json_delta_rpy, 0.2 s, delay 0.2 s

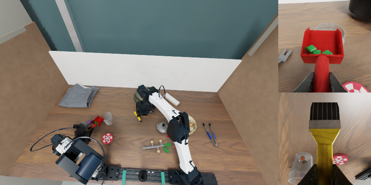R 346 56 159, -12 36 -93, -96 -29 1, 17. L 229 364 141, 86 -36 -38, -36 -93 7, 16. Camera -84 45 882, 67 1 -74, 5 -100 2

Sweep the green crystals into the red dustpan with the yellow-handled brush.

{"right": {"grip": 0.01}, "left": {"position": {"x": -1.2, "y": 5.1, "z": -2.4}, "rotation": {"roll": -0.2, "pitch": 0.1, "yaw": 0.7}, "grip": 0.00}}
